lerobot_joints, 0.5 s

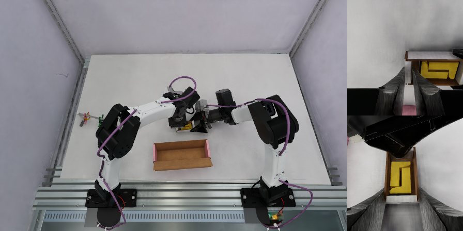R joints 22 116 53 16 -66 -45, 313 -24 18, -9 95 -30, 100 9 0, 45. L joints -44 116 83 -44 -18 -48, 309 43 25, 36 6 -93, 11 -99 -3, 10. Camera -167 21 946, 50 4 -87, 0 -100 -4
{"right_j1.pos": 21.9, "right_j2.pos": 116.4, "right_j3.pos": 53.3, "right_j4.pos": 15.7, "right_j5.pos": -66.4, "right_j6.pos": -45.1, "right_grip.pos": 53, "left_j1.pos": -44.2, "left_j2.pos": 115.9, "left_j3.pos": 82.7, "left_j4.pos": -44.2, "left_j5.pos": -17.9, "left_j6.pos": -48.0, "left_grip.pos": 12}

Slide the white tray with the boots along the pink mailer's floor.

{"right_j1.pos": 21.9, "right_j2.pos": 116.4, "right_j3.pos": 53.3, "right_j4.pos": 15.7, "right_j5.pos": -66.4, "right_j6.pos": -45.1, "right_grip.pos": 48, "left_j1.pos": -44.1, "left_j2.pos": 115.9, "left_j3.pos": 82.7, "left_j4.pos": -44.2, "left_j5.pos": -17.8, "left_j6.pos": -47.9, "left_grip.pos": 0}
